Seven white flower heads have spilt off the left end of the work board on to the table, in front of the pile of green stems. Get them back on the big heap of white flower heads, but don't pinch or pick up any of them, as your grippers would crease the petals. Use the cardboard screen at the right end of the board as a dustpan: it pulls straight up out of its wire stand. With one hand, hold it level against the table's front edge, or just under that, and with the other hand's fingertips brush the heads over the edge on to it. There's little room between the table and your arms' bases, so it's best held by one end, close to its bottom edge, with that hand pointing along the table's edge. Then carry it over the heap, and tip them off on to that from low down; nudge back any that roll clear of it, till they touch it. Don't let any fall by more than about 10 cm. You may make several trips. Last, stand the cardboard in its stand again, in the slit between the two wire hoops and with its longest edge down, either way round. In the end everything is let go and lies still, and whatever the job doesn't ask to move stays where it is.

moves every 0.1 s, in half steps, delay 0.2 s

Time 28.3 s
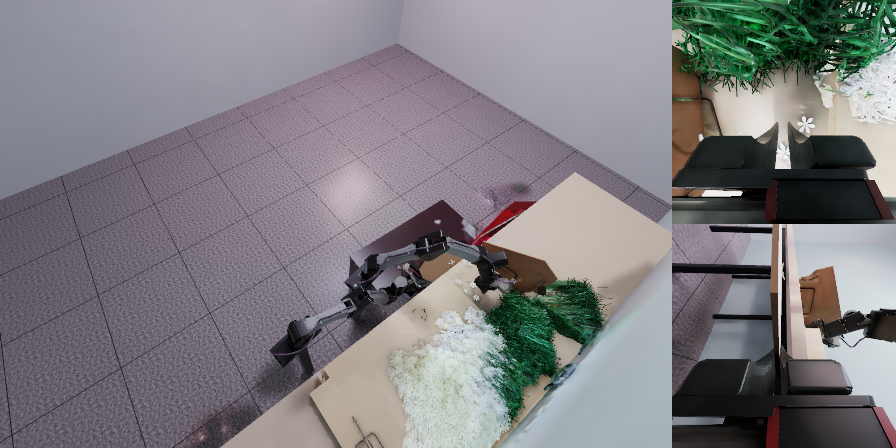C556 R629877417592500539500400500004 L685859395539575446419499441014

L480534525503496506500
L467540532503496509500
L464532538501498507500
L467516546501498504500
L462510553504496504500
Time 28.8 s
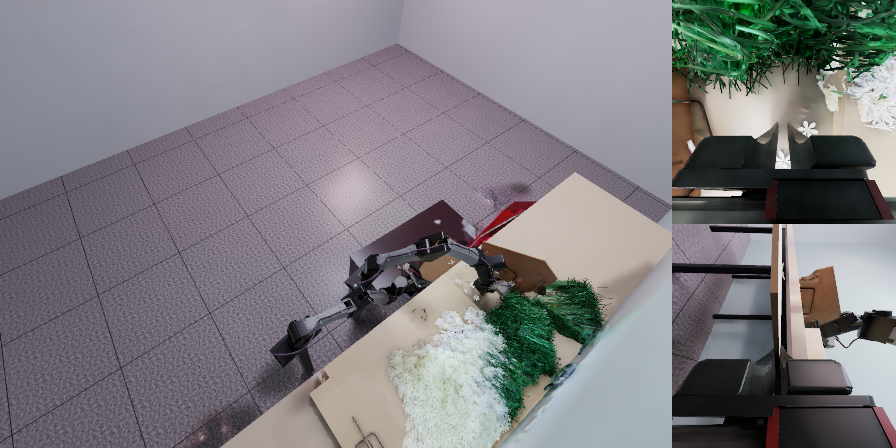C556 R629877417592500539500400500004 L685863395539574446419499441014

L452512569506496506500
L444512577507496507500
L439512584506496506500
L437512584506496506500
L435514583506498506500
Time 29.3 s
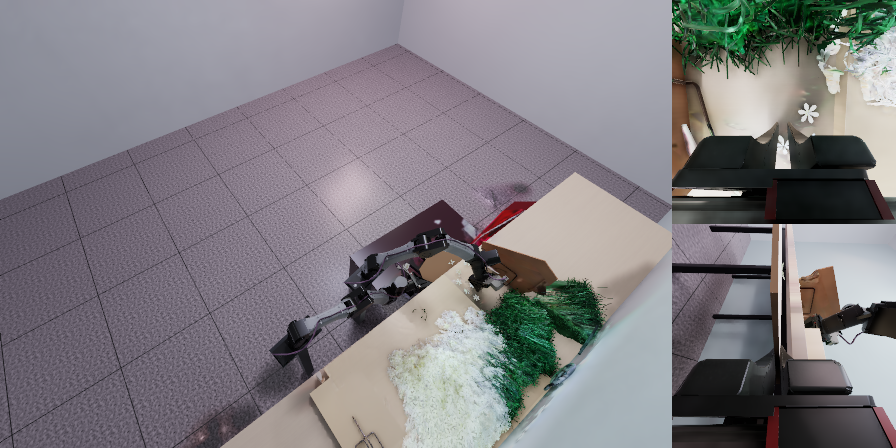C556 R629877417592500539500400500004 L680864401540573444419499441014

L435514580506498506500
L434512578506498506500
L431512578506498506500
L430512577506500506500
L428512575506500506500
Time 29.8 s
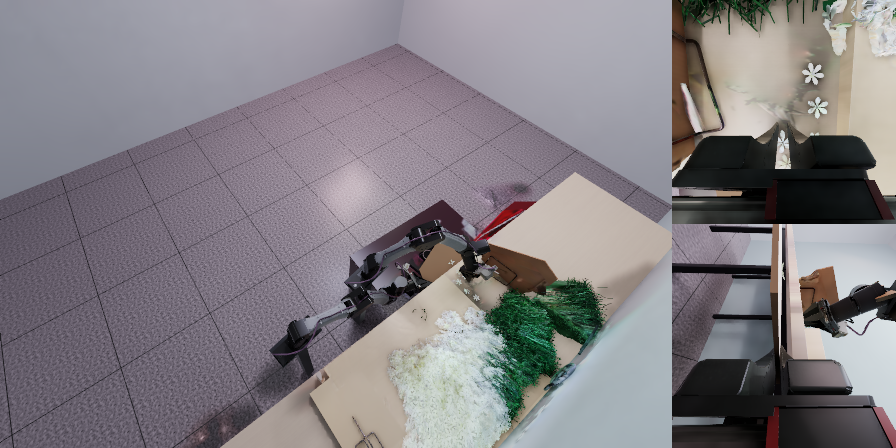C556 R629877417592500539500400500004 L672864414541573445420499440014

L430510574506500506500
L428510573506500506500
L428510573506500506500
L427510571506500506500
L441476554507502504500
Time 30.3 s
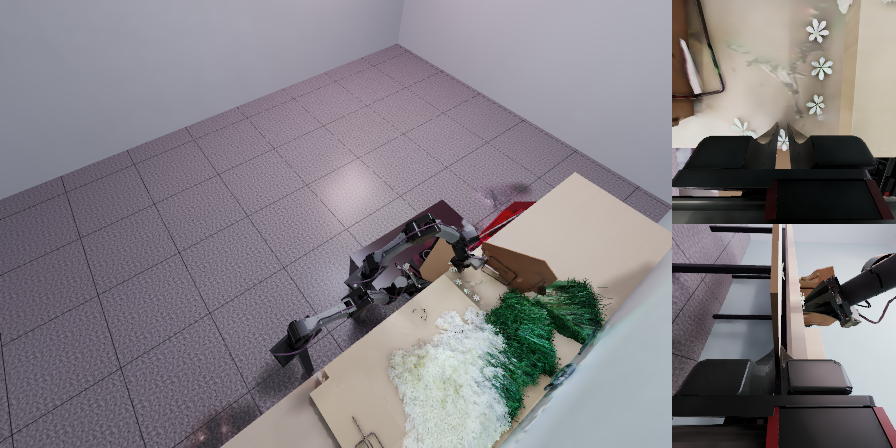C556 R629877417592500539500400500004 L664864427541573445420499439014

L453442538507502504500
L471394522493502490500
L495348518481500471500
L510316521469498457500
L508356511475500463500
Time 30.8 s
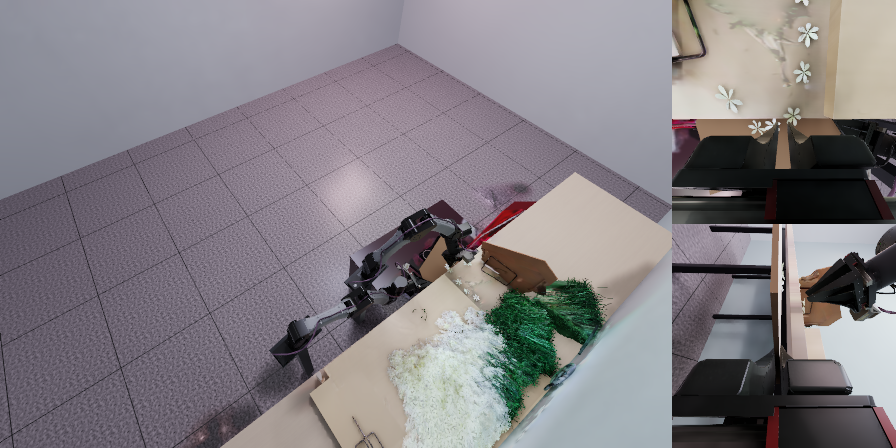C556 R629877417592500539500400500004 L653859433535574443421491440014

L504360501471502464500
L494404494478504477500
L496428496485504481500
L497444500493502484500
L496454501497502489500
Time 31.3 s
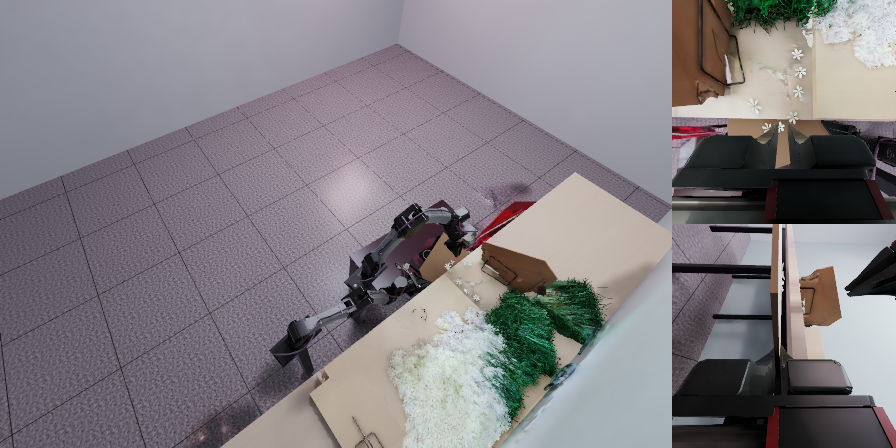C556 R629877417592500539500400500004 L655839435547557433421494439014

L496458504499500490500
L496460507500500489500
L497466506502500490500
L497478503
L497494500
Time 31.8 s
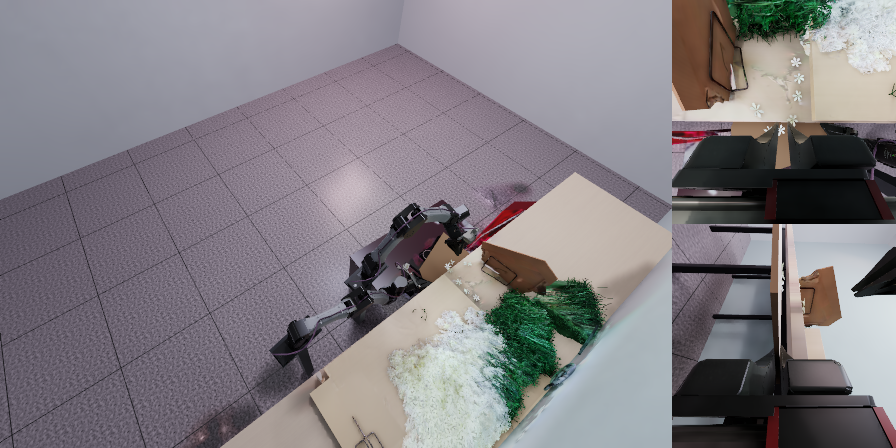C556 R629877417592500539500400500004 L655834435549554432420497440014

L497504500
L497506500
L497506500
L497506500
L497506500
L497504500
L497504500
L497504500
L497504500
L509516475503500506500
L521528449507500507500
L528540428508500511500
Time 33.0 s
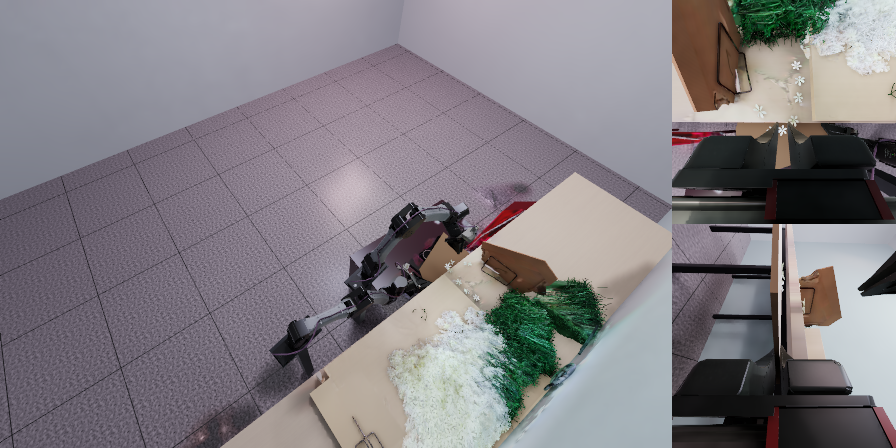C556 R629877417592500539500400500004 L655832436551553432420499440014

L517534434505500514500
L516534439507498516500
L522540439508496514500
L526548430510496516500
L516550439507496518500
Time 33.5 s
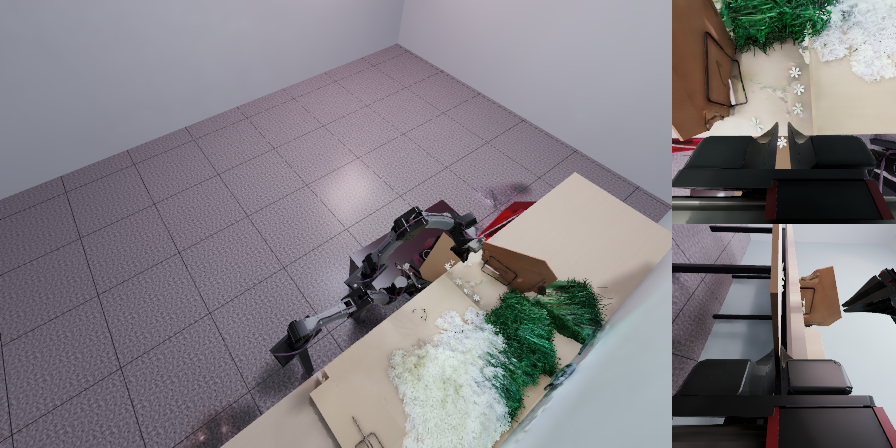C556 R629877417592500539500400500004 L661836425549557434418503442014

L516558442507496521500
L523568441508494520500
L535574430510496519500
L531558442508496517500
L535552447508496514500
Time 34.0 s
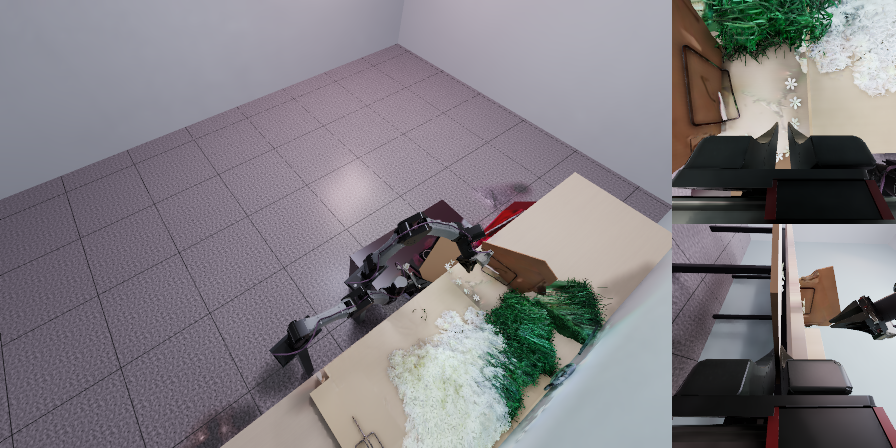C556 R629877417592500539500400500004 L665840412545563436418502443014

L542548445511494511500
L545554431513496510500
L535550441510496510500
L535552444511496511500
L540550441513496510500
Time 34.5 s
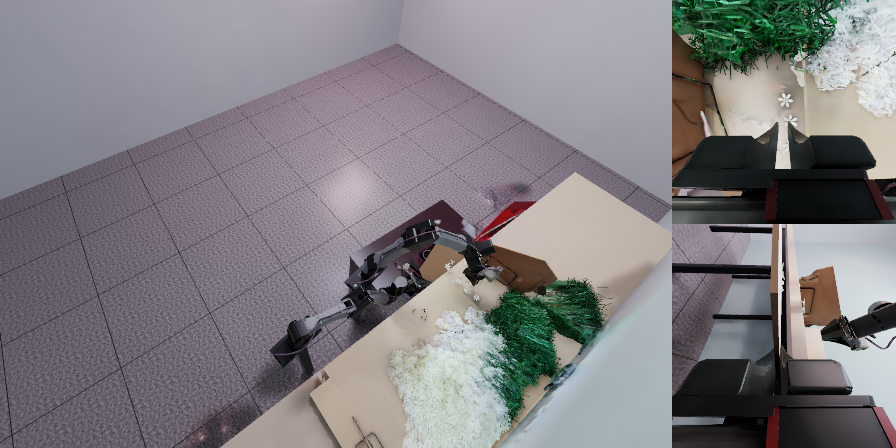C556 R629877417592500539500400500004 L670847399540569439417500445014

L543556433514496512500
L528554442511496511500
L533550442507494510500
L543542441504494507500
L540536452503494506500
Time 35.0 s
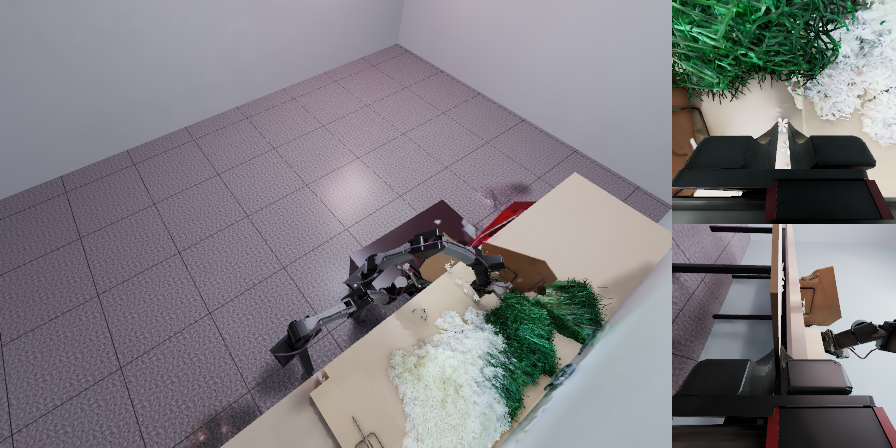C556 R629877417592500539500400500004 L677852387537573443416500446014

L526544455504496507500
L520552461504496507500
L515556475503494506500
L504562487504496507500
L496558501503496506500
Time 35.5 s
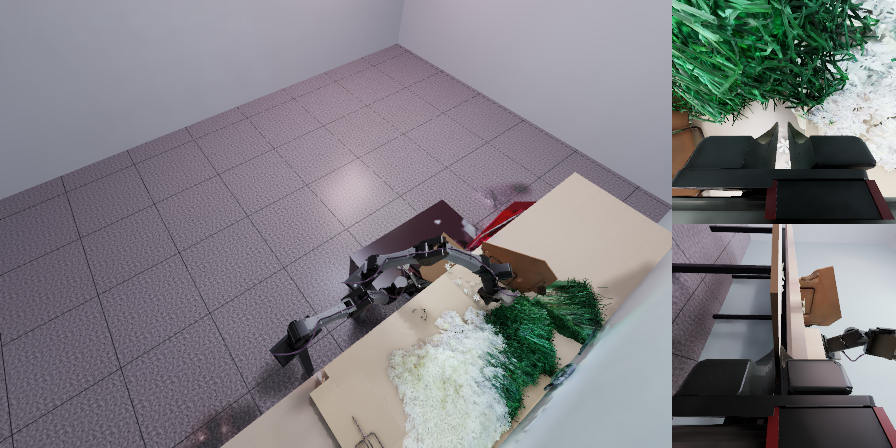C556 R629877417592500539500400500004 L683855379537574444416500445014

L487564510504496507500
L476568518504496510500
L474556522503498509500
L478536529503498506500
L483518534
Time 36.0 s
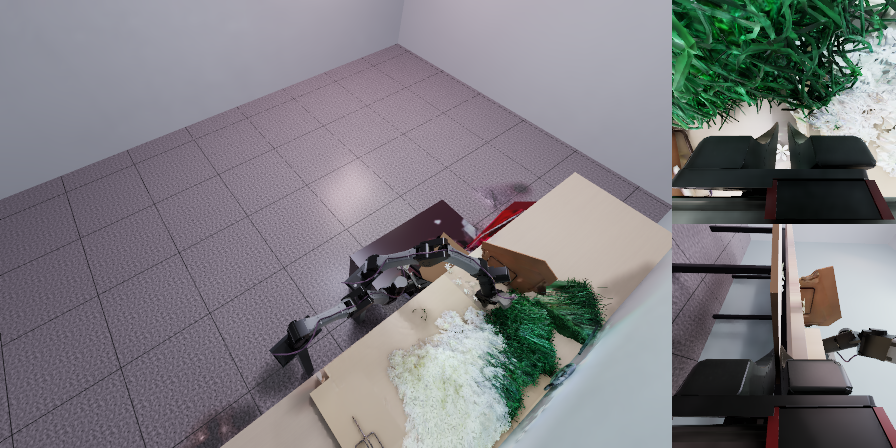C556 R629877417592500539500400500004 L681861379536575444417499445014

L474510545
L465512553
L460512562
L458514563
L458514563
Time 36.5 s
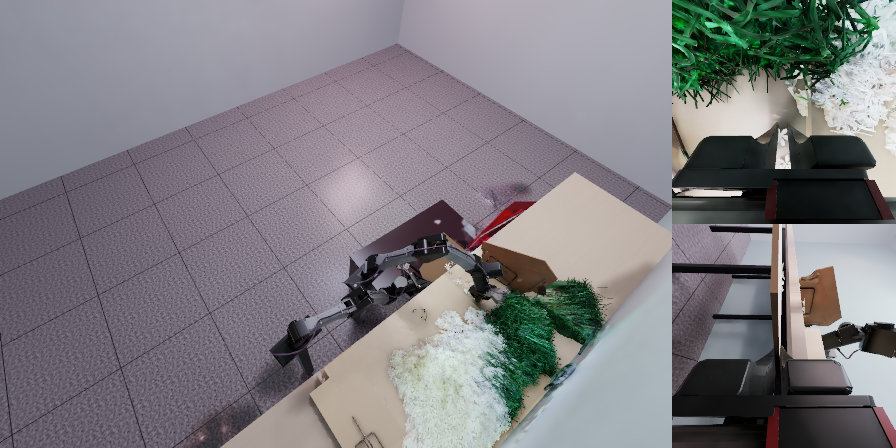C556 R629877417592500539500400500004 L676864387536575444417497444014

L457514562
L457514562
L457514562
L457514562
L457514562
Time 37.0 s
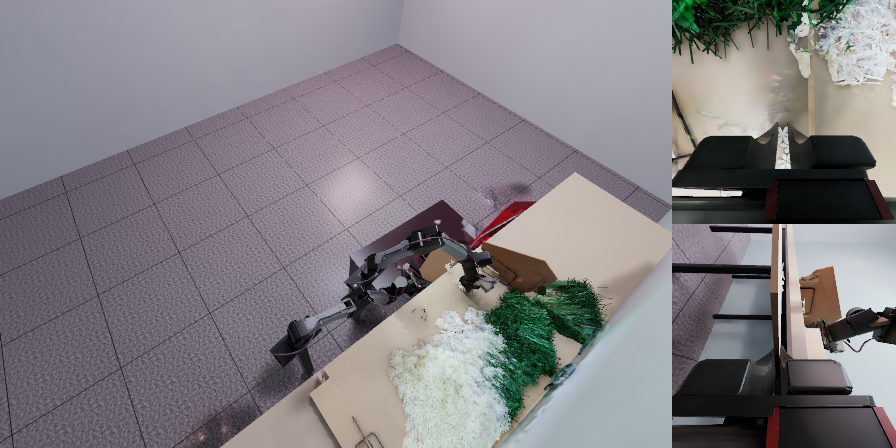C556 R629877417592500539500400500004 L668864400536575444418497443014

L454514562
L452514560
L451512559
L451512559
L452512560
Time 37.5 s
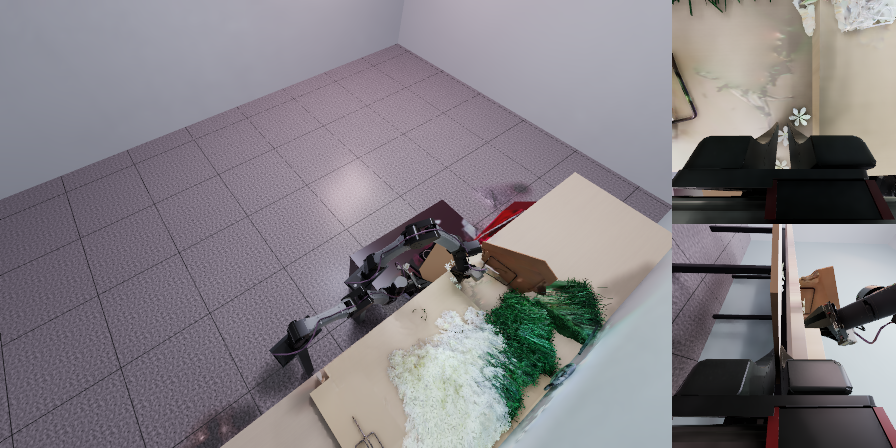C556 R629877417592500539500400500004 L660864413537574444418498443014

L452512560
L453512557
L453510557
L465476539
L477442522
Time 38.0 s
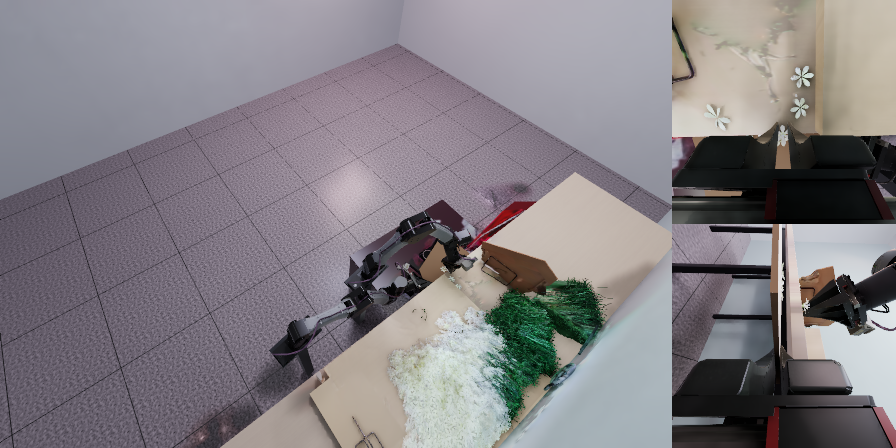C556 R629877417592500539500400500004 L652864426537574444418498442014

L500396508490504484500
L522358512478504469500
L532340516468502461500
L531336512461502460500
L525386498472504468500
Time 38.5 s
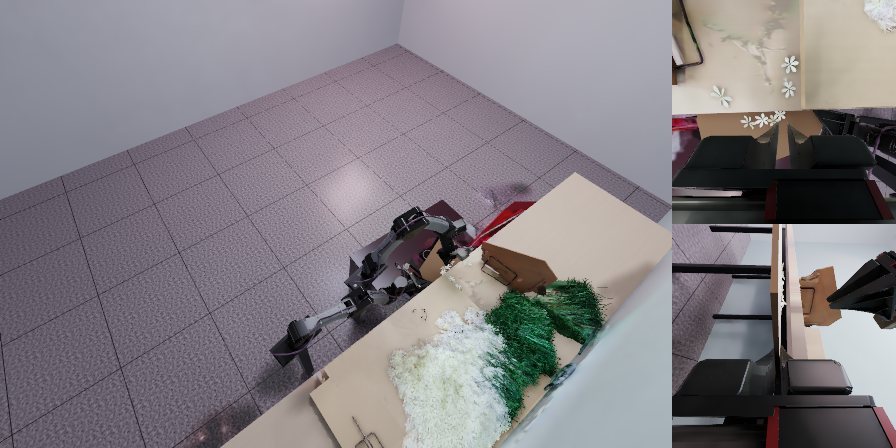C556 R629877417592500539500400500004 L645850431537570439418494443014

L523434492483506477500
L514470489490506487500
L511484492494504491500
L513486496499502493500
L510490496
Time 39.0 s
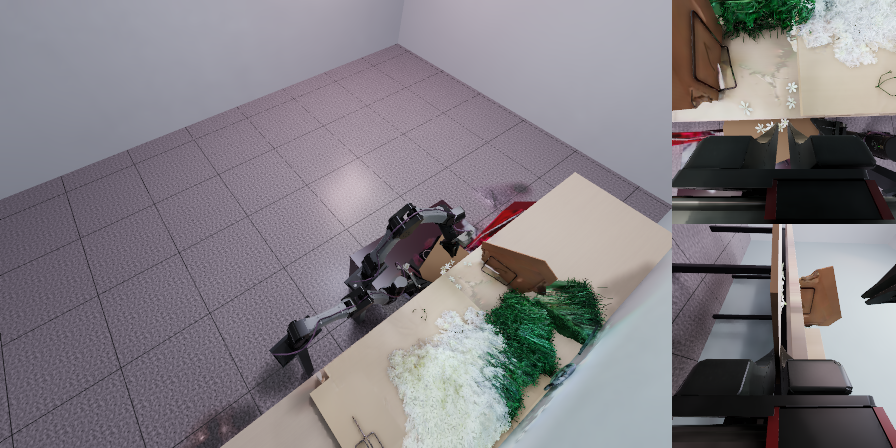C556 R629877417592500539500400500004 L648834432546556430418496443014

L510490499
L507492499
L506496500
hold
hold
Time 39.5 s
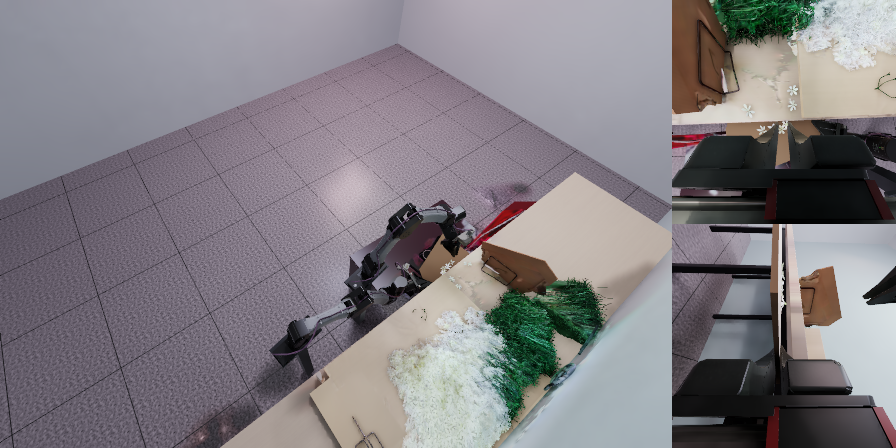C556 R629877417592500539500400500004 L649833432546554430417498444014

L510518479504498504500
L519536456510498507500
L512550441510496516500
L500568431511494526500
L498572438512490527500
L498570443512488527500
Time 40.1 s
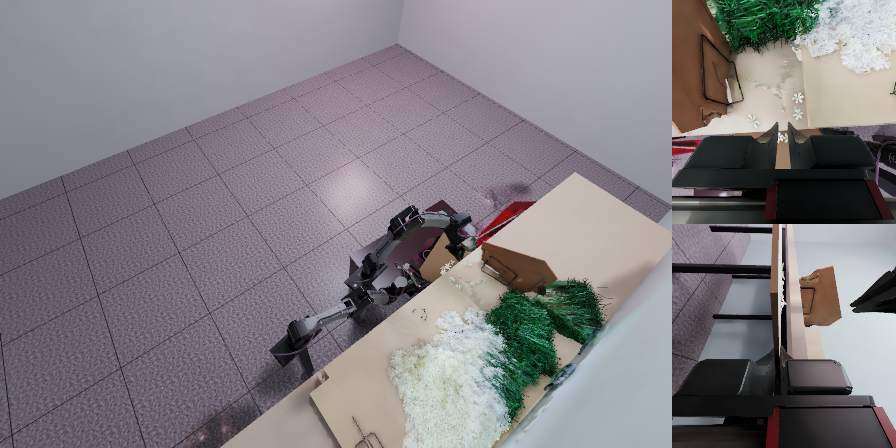C556 R629877417592500539500400500004 L655835425547556432416504446014

L497578445514486528500
L499586445514486528500
L496590450515486530500
L497602448515486533500
L498610449517486531500
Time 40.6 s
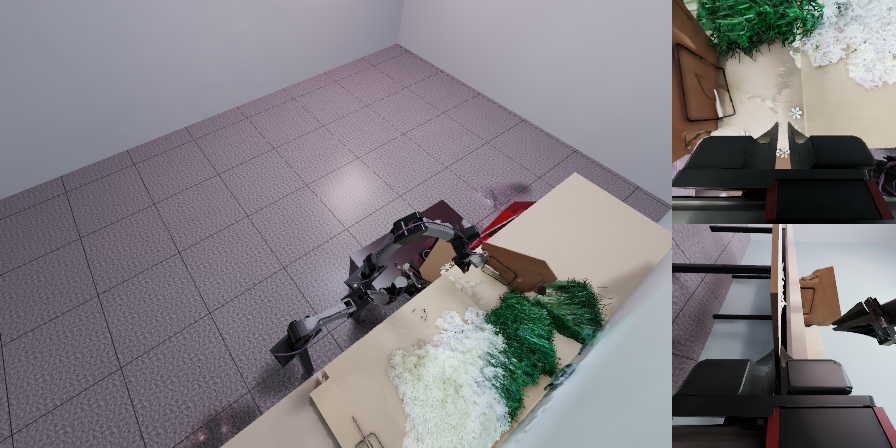C556 R629877417592500539500400500004 L660840412546563437417506445014

L499602453517486529500
L512582452514488523500
L530562451511488517500
L533544465507490510500
L524546473506490509500
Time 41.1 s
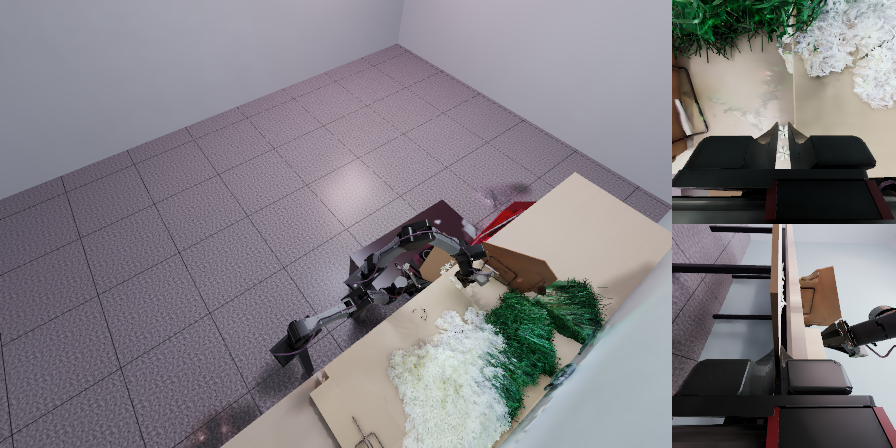C556 R629877417592500539500400500004 L662853399540572443418500443014

L517554480504490510500
L507562490505492511500
L496564499505494511500
L487560513504494510500
L480558522506494509500
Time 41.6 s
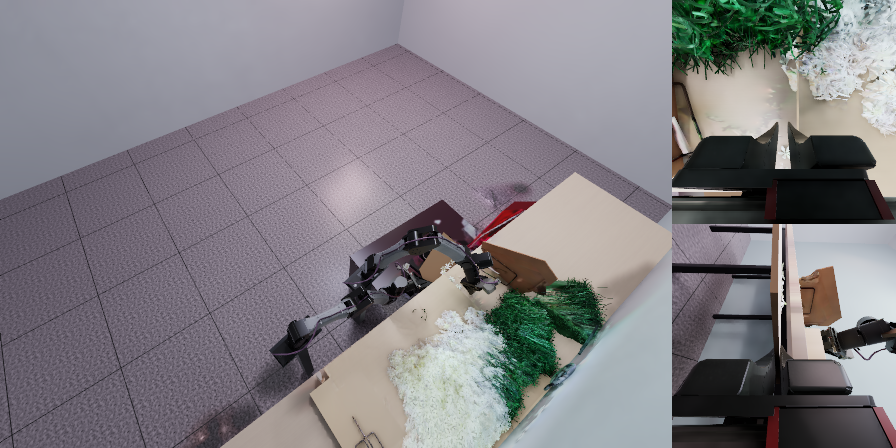C556 R629877417592500539500400500004 L668856393541573445419500441014

L467564529504496513500
L456566535504496516500
L457556542504496513500
L457546542504498510500
L450534549504500507500
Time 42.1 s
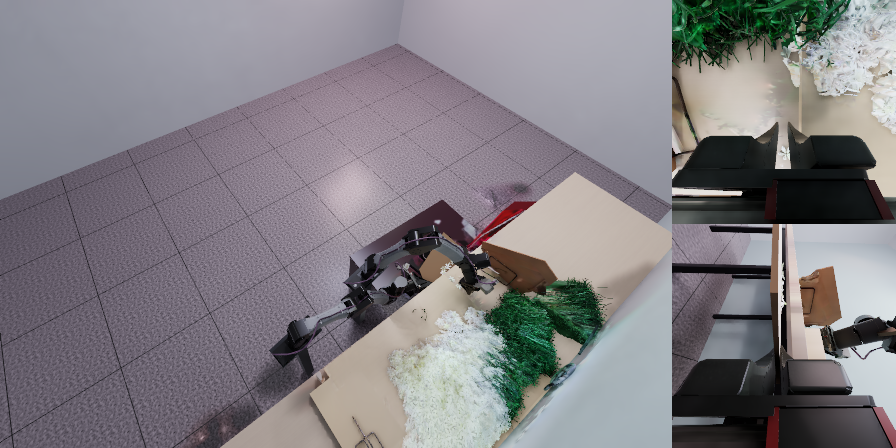C556 R629878417592500539500400500004 L667860395541573445420500440014

L444524557
L440514567
L440514570
L437512567
L434512564
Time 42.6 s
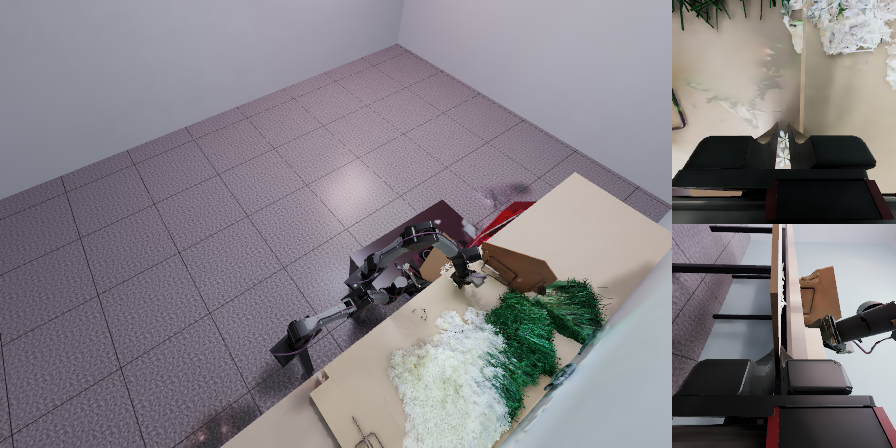C556 R629878417592500539500400500004 L659864406540574446421499439014

L433512563
L434512561
L436512560
L434512558
L449478539
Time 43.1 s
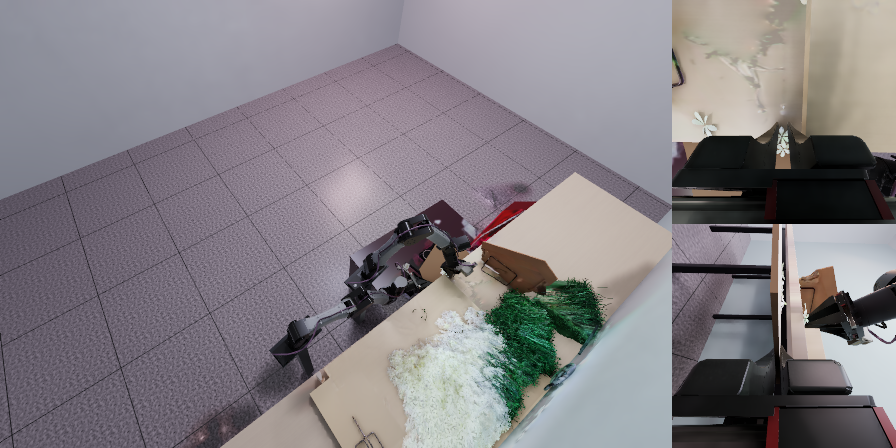C556 R629878417592500539500400500004 L650863419540574447421499438014

L462442521
L510446513501500499500
L559462518503496494500
L566488519503492497500
L559520515498490507500
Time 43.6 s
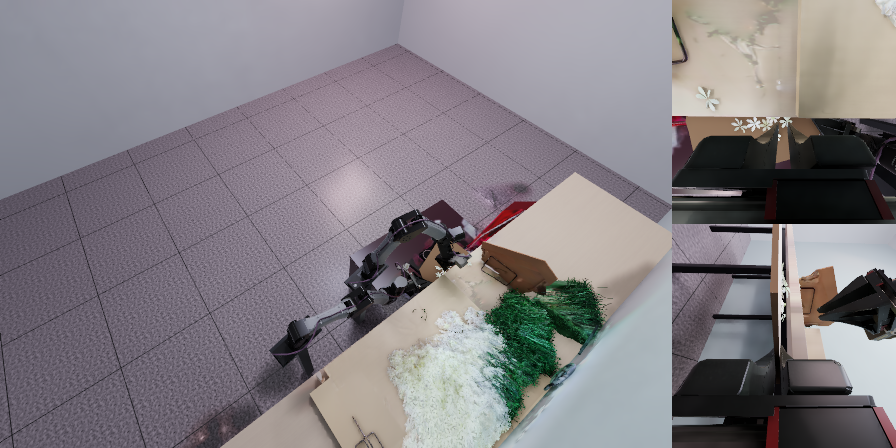C556 R629878417592500539500400500004 L646856426540575447421499439014

L556540515497486514500
L552538513498486516500
L554534512500486514500
L562532512500486514500
L555534511500488514500
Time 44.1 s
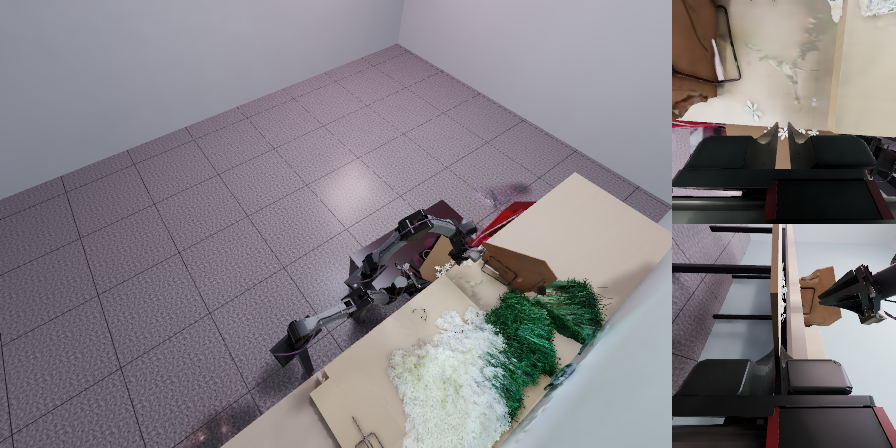C556 R629878417592500539500400500004 L662852431546573449424503435014

L556538512500486514500
L561540514500486514500
L556540512501486513500
L550546485501490513500
L546550458500492514500
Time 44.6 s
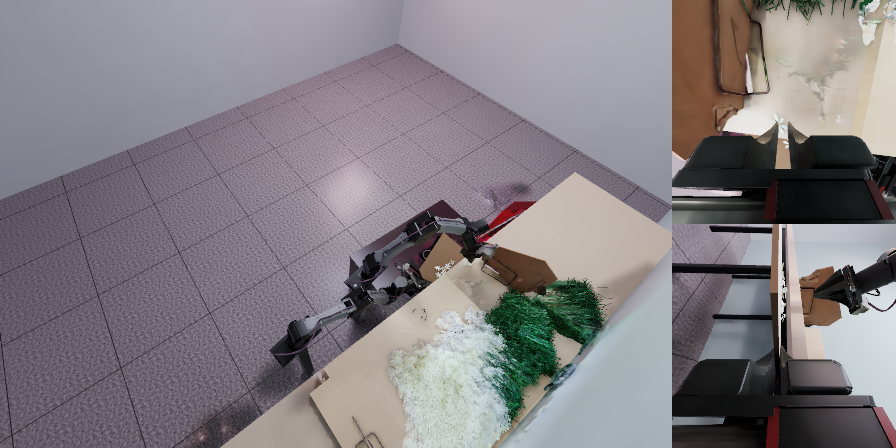C556 R629878417592500539500400500004 L677851434549572452428502430014

L532550455500494514500
L519560459500494514500
L515566475501494516500
L506570492501492513500
L494572500501494513500
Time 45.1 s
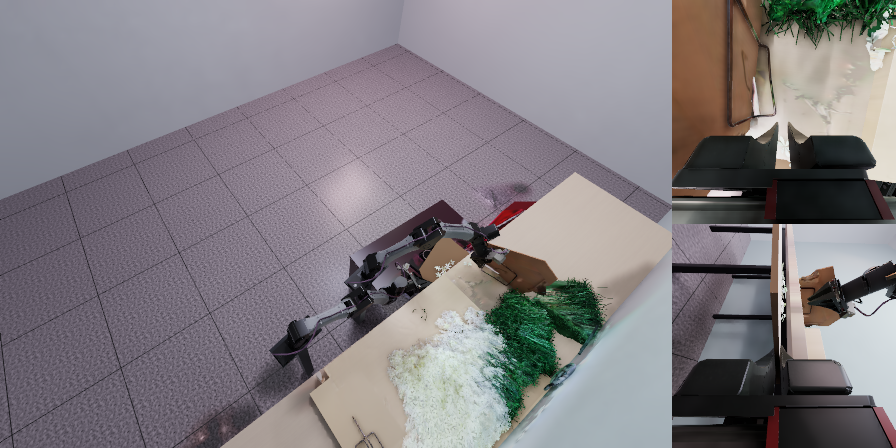C556 R629878417592500539500400500004 L687853427549572452429502430014

L479570510501494513500
L464580515501496516500
L456578521501496518500
L457564525503496514500
L460550533504496510500
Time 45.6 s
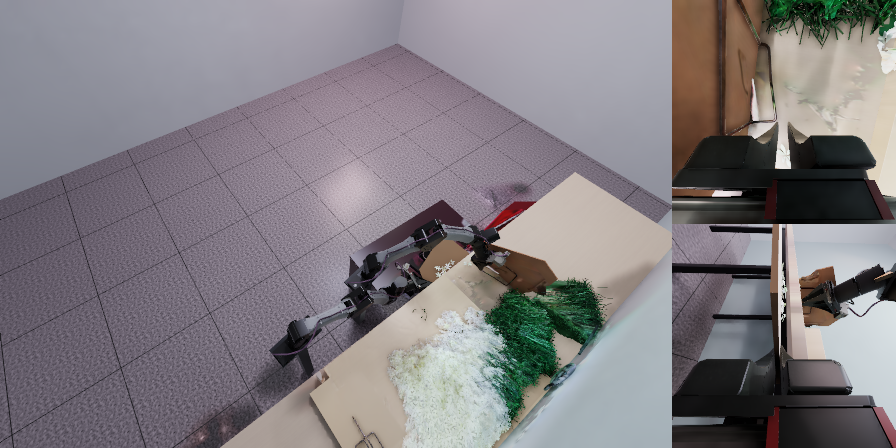C556 R629878417592500539500400500004 L688858426549572452430501429014

L456538535503498509500
L450520543503498506500
L440516553
L434516561
L434516561
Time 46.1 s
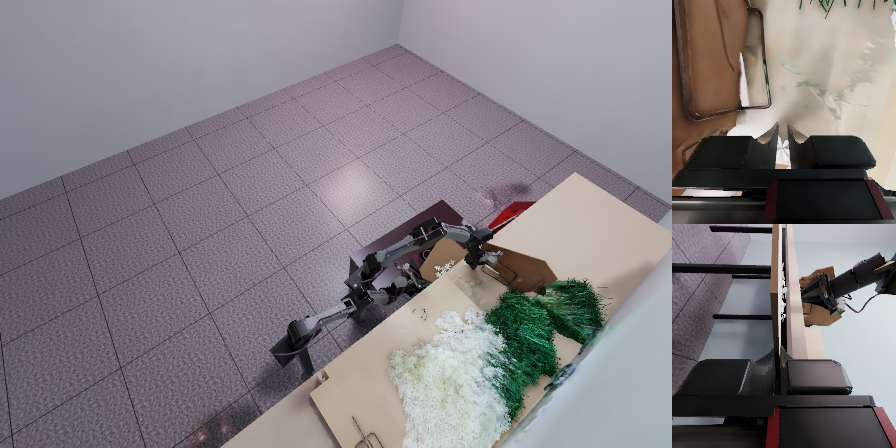C556 R629878417592500539500400500004 L682864431547574452430498428014

L433516557
L433516554
L446482539
L460448525
L469416502496502493500
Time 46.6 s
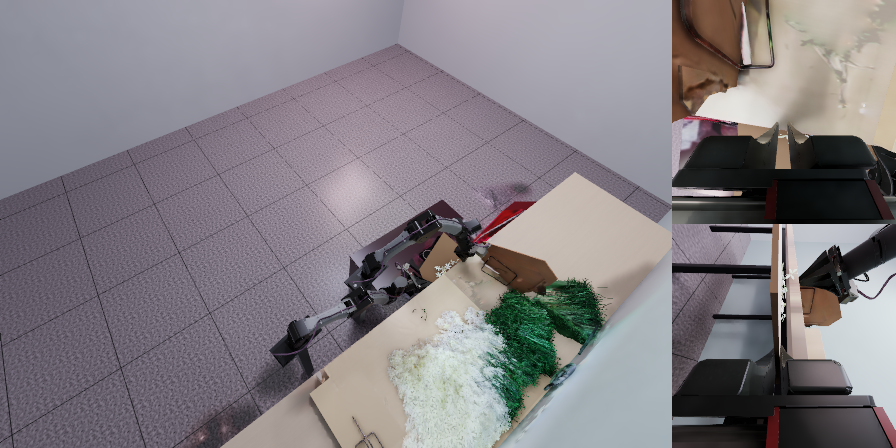C556 R629878417592500539500400500004 L672864443548574453431498427014

L480394494490502479500
L473388490483502474500
L462402487478500477500
L458416480473502481500
L457420475472502483500
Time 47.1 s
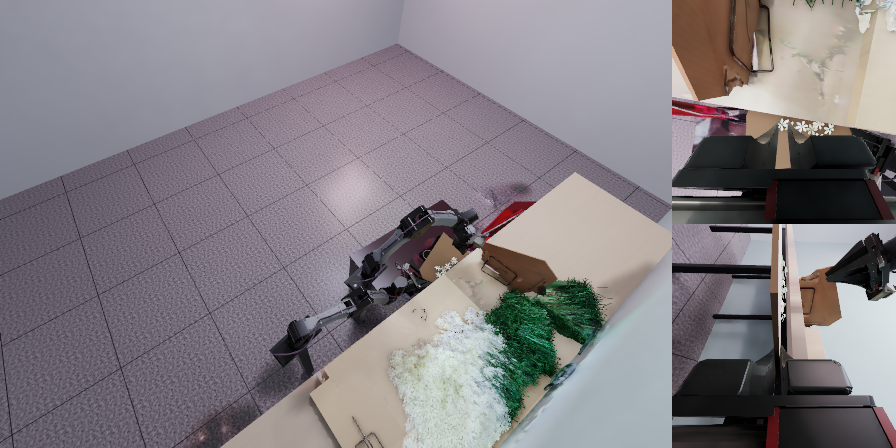C556 R629878417592500539500400500004 L667845444554567449431501428014

L469448480478500488500
L478476486485500496500
L482504490490498504500
L482518493491498508500
L482520495494498508500
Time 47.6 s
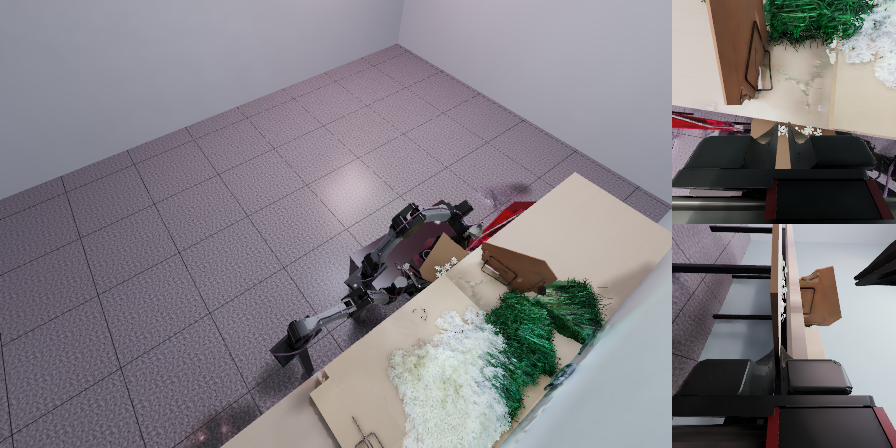C556 R629878417592500539500400500004 L664831441561554442430503429014

L483518497496498507500
L487514501497496506500
L493506501
hold
L499496501
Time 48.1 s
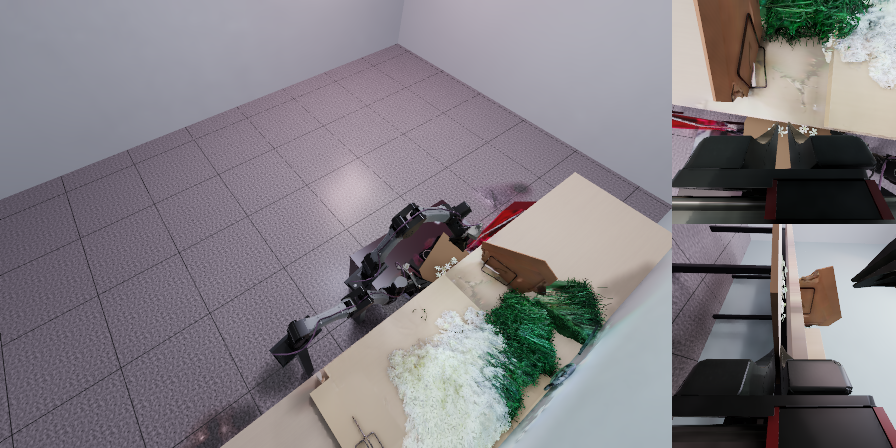C556 R629878417592500539500400500004 L662833440560554440430498428014

L500496503
hold
hold
hold
R490498515500492500496 L493478490501502501500
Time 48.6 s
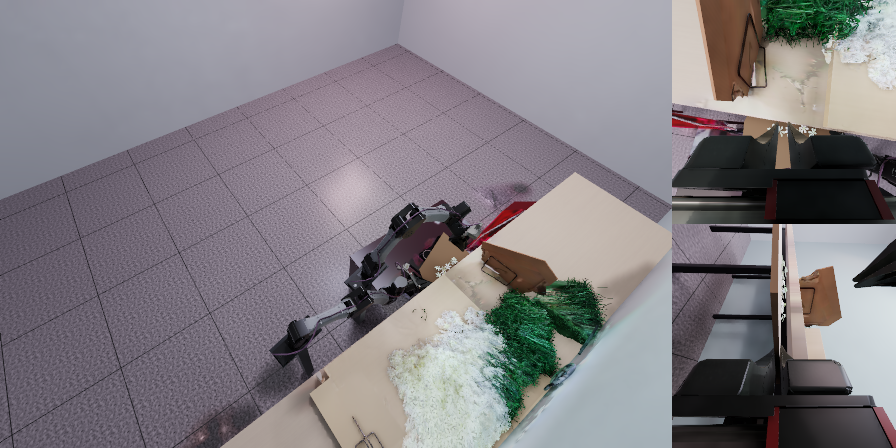C556 R629878417592500539500400500004 L661833440560554441431498428014

R478498529500484500496 L488452479503504503500
R473498538499480501496 L485426470504506501500
R474482548500478500496 L493406470507506496500
R479452556504476493496 L499398465509508492500
R489430552506480489496 L502420470509506492500
R494418548506482489496 L502426470507506493500
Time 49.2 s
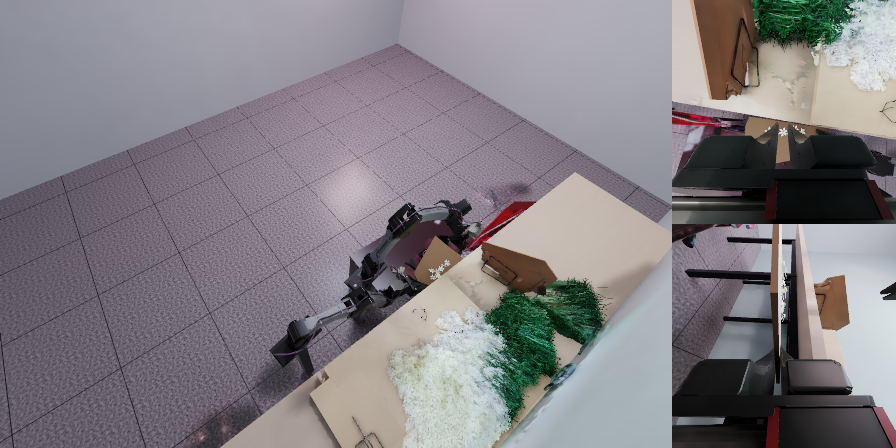C556 R624887418589506545505400503004 L656824437557556440430494428014

R495412544506484492496 L495426469507506499500
R497408542506484492496 L493414462506508500500
R499410540506486489496 L500424472506506494500
R502398534506488489496 L500424472507506493500
R502388528506492492496 L495426469506506497500
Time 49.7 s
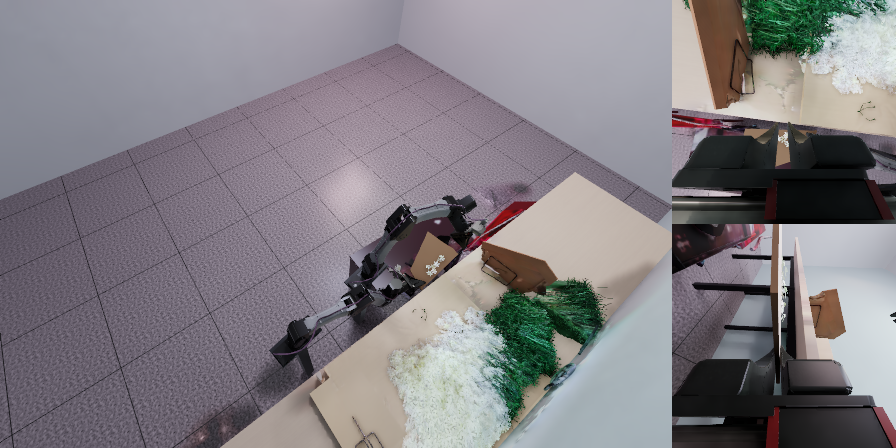C556 R621884422585505552504400503004 L654810431554558439428495431014

R507364521506494492496 L499442473506504497500
R511342517506494489496 L506462483504504493500
R513348516506494489496 L506486492
R513356507506494492496 L506492494
R511370497503496494496 L506492494
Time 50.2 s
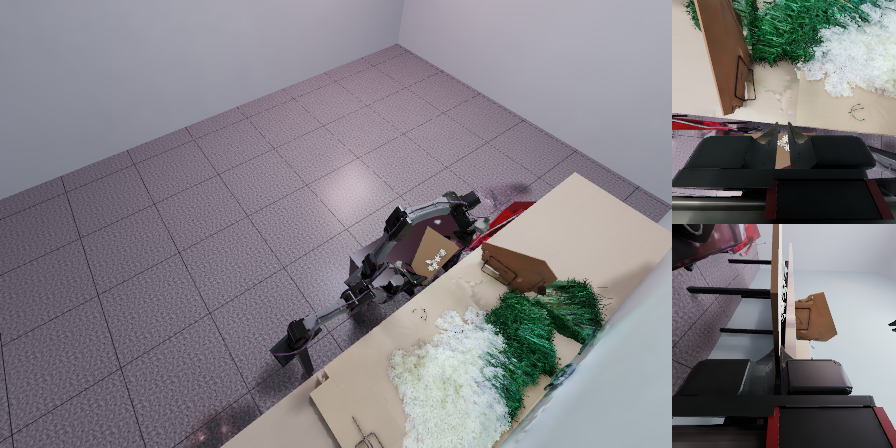C556 R621872424584504554503400502004 L652800428554558439426498432014

R510384496501496496496 L506492494
R514378483503496494496 L504494493
R519372471504498493496 L504498493
R519376465504498493496 L503502497
R512378452504500493496 L503502500
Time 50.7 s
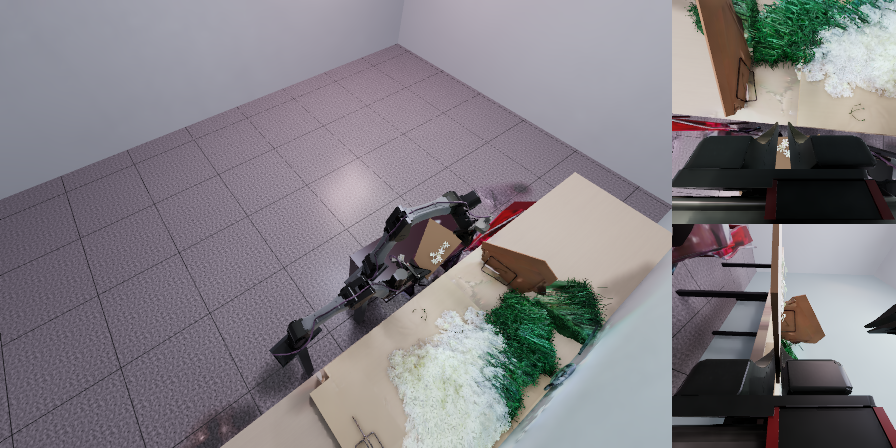C556 R622856424583504556503400502004 L653799427554558439426499433014

R499384445504500493496 L503506500
R494394445503502494496 L503508500
R485406436503504492496 L501508501
R474414430503506492496 L501508501
R467426423503506492496 L503508500
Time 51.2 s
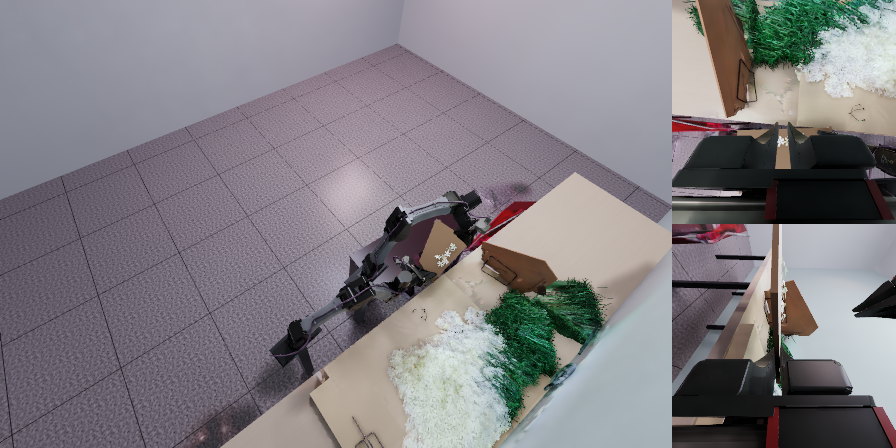C556 R623844413584504553503400502004 L653798427554558439426499433014

R478434443503504492496 L503508500
R477434442502504490496 L501508501
R471434436500506492496 L501506501
R464430426500506492496 L501504501
R477428442500506489496
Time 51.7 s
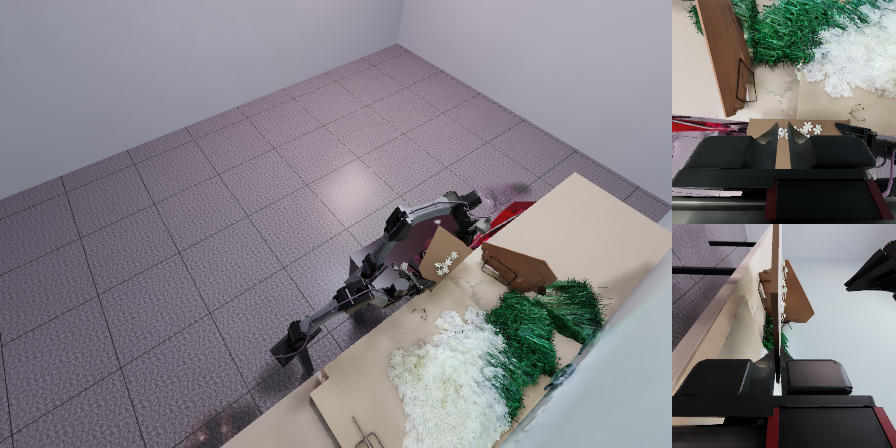C556 R618840400587504549503400502004 L653798427554558439426499433014

R475428440500506489496
R468434436500506489496
R463438425499506490496
R475440440499506490496
R475438440499504490496
